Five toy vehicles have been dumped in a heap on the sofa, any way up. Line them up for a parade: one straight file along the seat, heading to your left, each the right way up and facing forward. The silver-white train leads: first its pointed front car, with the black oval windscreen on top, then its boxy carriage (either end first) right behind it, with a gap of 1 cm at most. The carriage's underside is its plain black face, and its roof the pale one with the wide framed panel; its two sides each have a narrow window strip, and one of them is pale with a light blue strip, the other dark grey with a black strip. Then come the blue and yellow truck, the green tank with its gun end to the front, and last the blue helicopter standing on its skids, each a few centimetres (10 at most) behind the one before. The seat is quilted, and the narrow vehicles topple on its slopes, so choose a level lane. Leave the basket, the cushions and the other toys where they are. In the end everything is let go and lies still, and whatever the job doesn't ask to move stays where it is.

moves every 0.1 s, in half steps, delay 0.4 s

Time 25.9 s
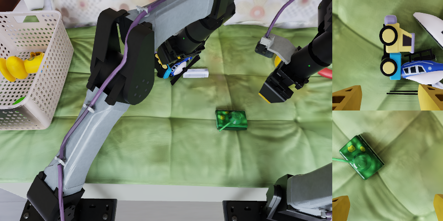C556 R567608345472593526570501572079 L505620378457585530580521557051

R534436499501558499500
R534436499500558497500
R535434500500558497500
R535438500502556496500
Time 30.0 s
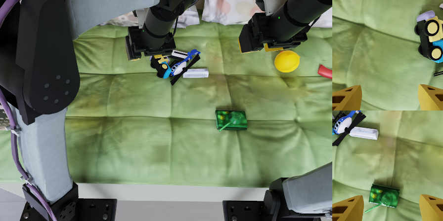C556 R552595359482591538597510522051 L486606368474590536594516529051

R426538532501482513500 L473454492509532483500
R412544534501478513500 L465454486509536483500
R424538526499482511500 L473456492511528485500
R426534529502482511500 L478452493512530484500
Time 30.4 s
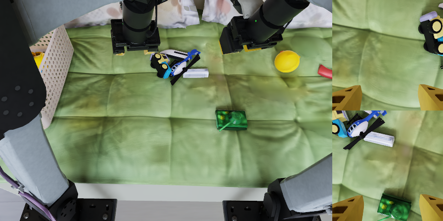C556 R542599364477590537595512530051 L479601366482591537598512517051

R424530532504482513500 L478454490509532483500
R411536536504478513500 L468454486509536483500
R425528531504482513500 L474458489511528485500
R425520533505482514500 L475458482509532486500
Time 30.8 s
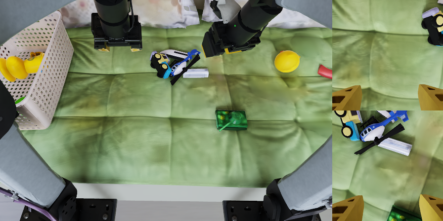C556 R532605367472590534591514538051 L472596364492592539600507505051

R426512538508482515500 L481462479506534486500
R422514539508480515500 L478464476505532487500
R425518533504480513500 L478464476505528487500
R442514526502484511500 L491464478506524489500
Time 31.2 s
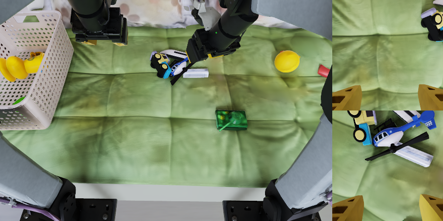C556 R524611369468590530588516545051 L466591363499591541600503496051

R451510523504488510500 L497464481509522489500
R457510518504488510500 L498460486509520489500
R458510516504488510500 L498458489512518489500
R461512517504490510500 L499458490512514489500
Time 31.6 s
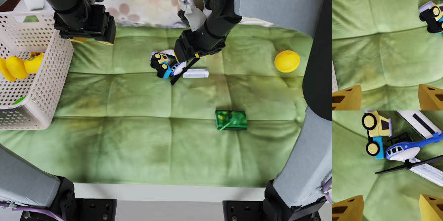C556 R515614373463588529584518550051 L461590361507592538599499483051

R462510515504490510500 L502460490512514489500
R462510515504490507500 L502460490510512491500
R462510515502490509500 L500460492513512491500
R464510514502490509500 L502462490512510492500
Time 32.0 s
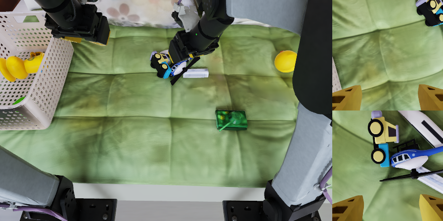C556 R512616375462588529583519552051 L459588360512592536597497477051

R471506513502492509500 L505466490512508492500
R474502510502492509500 L509468492512506492500
R476502509501492507500 L509466495512504492500
R476502509501492507500 L507466496513504494500
